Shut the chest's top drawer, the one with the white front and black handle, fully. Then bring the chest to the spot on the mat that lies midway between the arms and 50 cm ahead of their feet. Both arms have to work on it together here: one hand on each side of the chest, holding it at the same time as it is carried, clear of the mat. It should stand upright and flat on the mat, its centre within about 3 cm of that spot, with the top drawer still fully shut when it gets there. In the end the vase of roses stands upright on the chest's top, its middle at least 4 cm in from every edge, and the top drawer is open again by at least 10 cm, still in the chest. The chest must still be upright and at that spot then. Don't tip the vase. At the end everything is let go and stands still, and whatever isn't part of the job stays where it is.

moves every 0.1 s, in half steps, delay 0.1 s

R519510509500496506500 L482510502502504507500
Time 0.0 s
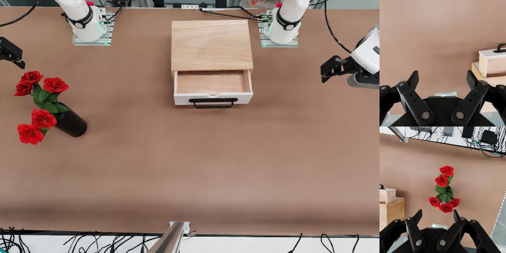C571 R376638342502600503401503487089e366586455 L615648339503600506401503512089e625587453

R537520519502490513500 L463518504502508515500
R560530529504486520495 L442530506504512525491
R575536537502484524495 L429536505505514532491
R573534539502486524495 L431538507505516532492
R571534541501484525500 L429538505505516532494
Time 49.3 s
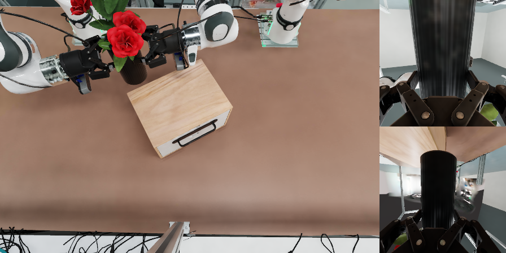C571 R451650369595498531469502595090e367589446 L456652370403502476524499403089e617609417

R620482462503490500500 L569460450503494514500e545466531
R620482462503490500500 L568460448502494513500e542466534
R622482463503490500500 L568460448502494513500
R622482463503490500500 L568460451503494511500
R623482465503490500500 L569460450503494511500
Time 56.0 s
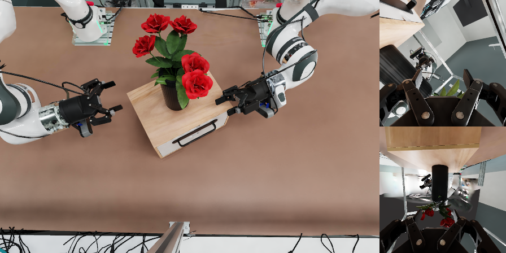C571 R450659335593498537463501593089e367611415 L531673327412497453540442429078e652604426

R482500475502498507500 L529496410464486488500
R491502481502498507500 L524498424471488492500
R492502482502498507500 L521506419469490493495
R492502482502498507500 L517516415464492491495
R492500482 L512536408458496486491
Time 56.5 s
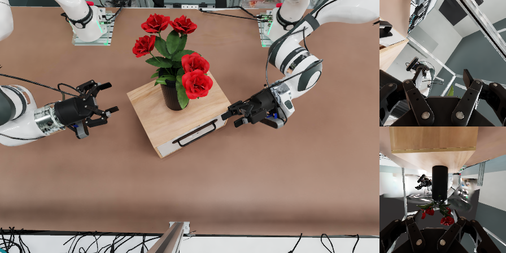C571 R448659334593499537463500593089e366613414 L536672314415493448538423448073e649608421

R492498485 L508556406456498486500e480572424
R495498490 L499576417456502483493
R496498496 L490588428457506482500
L487570447470504488500
L483570460471508487500
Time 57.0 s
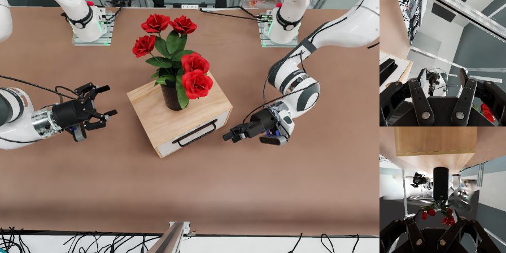C571 R447659332593501537463500593089e366614413 L536683303413491452527409469066e647617412

L481572471468512484500
L487556479475510485500
L485562486474514484495
L482568499471518481495
L482570511467524477492
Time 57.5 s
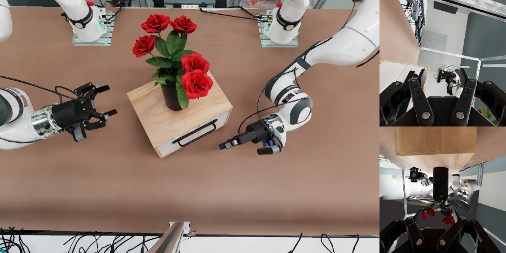C571 R447659332593500538462500593089e365614413 L533697301408493462513402486061e644628404

L482572516467526477500
L488564524467530477495
L494554530467530477500
L503540538468532476500
L510530542469532477500
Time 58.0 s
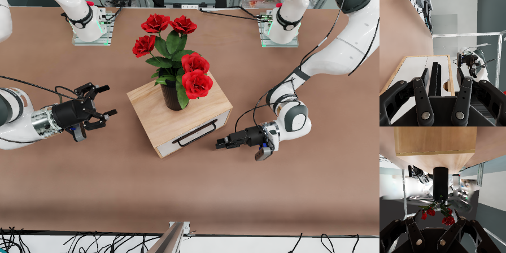C571 R447659332593500538462500593089e365614413 L530710308402502481496400508056e641632401

L511514529480524484500
L516504526484522485500
L519498526487520485500
L521494528488520483500
L521492528490518485500
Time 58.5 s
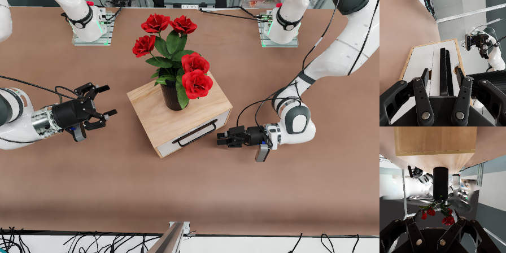C571 R447659332593500538462500593089e365614413 L532713314401509494490403521056e641632401

L518492522492514488500
L516494521495512487495
L518496522495512487495
L518496525495512487495
L521494525495514487500
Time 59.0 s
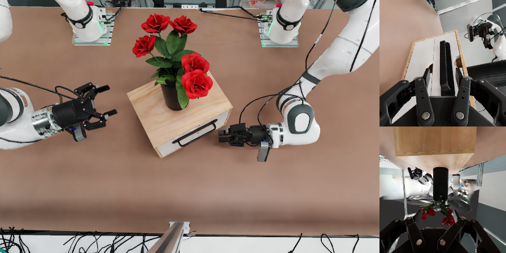C571 R447659332593500538462499593089e365614413 L534713317401514500487405528051e640630402

L519494523497510489500
L516494518500508492500
L513494515501506493500
L512496514501504493500
L513496512503504494500
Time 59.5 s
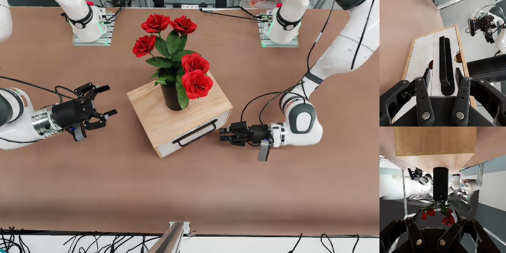C571 R447659332593500538462499593089e365614413 L534712318401516503486406531051e640628403

L513496512503504494500
L510496510503502494500
L506494508
L503496506
L500496503
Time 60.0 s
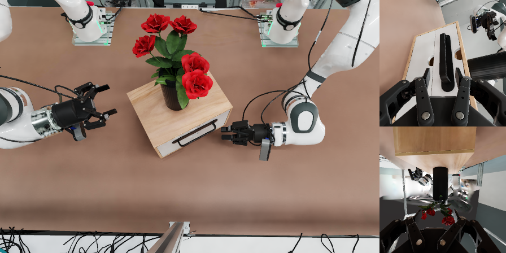C571 R447659332593500538462499593089e365614413 L536712320402519505484406531051e638626404

hold
hold
L498502496
L497500494
L497498494
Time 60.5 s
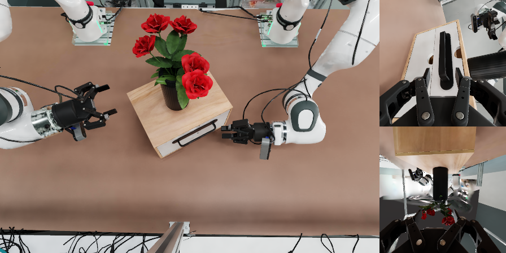C571 R447659332593500538462500593089e365614413 L536712320402519505483406530051e638625404

L497498494
L497500494
L498500496
L498502496
L497502497
L497502497
L498500496
L498500496
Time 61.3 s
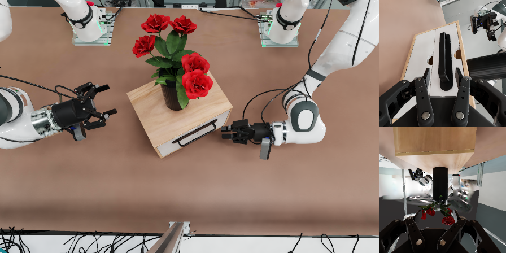C571 R447659332593500538462500593089e365614413 L536712320402519505483406529051e638625404

L498498496
L498498496
L498498496
L483504495
L467508497
L450516497
L440522496
L443522493
L450520492
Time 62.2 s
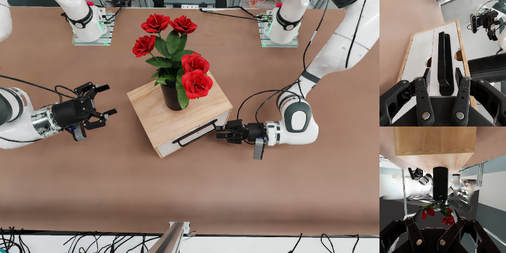C571 R447659332593500538462500593089e365614413 L530713321402517506485406529051e636627403

L459516492
L464512491
L477510492497498497486
L487506491497498497486
L495506490499496499463
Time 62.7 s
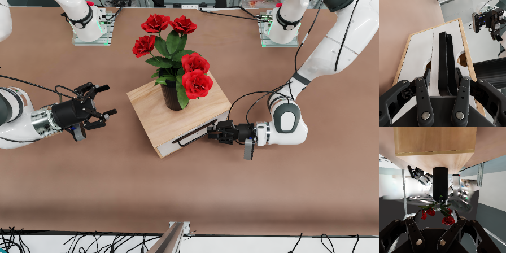C571 R447659332593500538462500593089e365614413 L522715321402517506485406530038e632630401

L500504492500496497475
L501506493500496497464
L503504494500498497480
L511506477498498496482
L519506463498498496482
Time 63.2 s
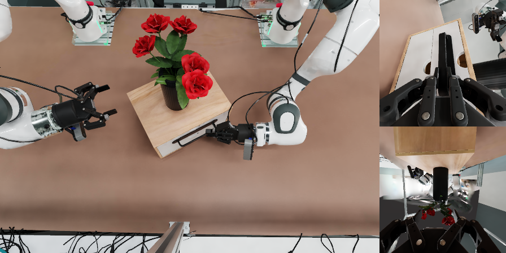C571 R447659332593500538462500593089e365614413 L522715321402517506486406529018e632631401

L529506442498498496482
L539506427
L543506419
L544506418
L543506419
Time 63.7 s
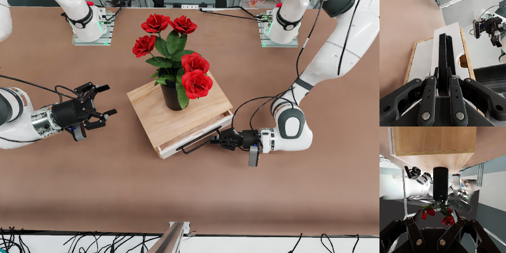C571 R447659332593500538462500593089e365614413 L527715311402517503484406530018e633635399

L541506421
L540506422
L538506424
L536506429
L532506434
